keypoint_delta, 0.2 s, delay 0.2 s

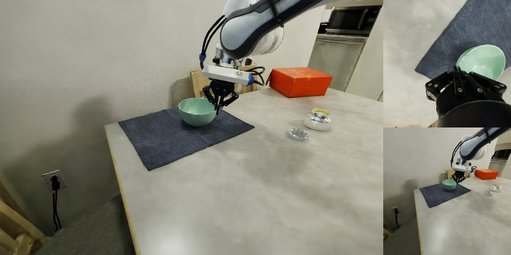R 89 297 619, -14 99 5, -95 -15 29, 4. Camera 360, -1 51 86, 100 1 0

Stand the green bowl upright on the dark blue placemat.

R502494498538506488461494512
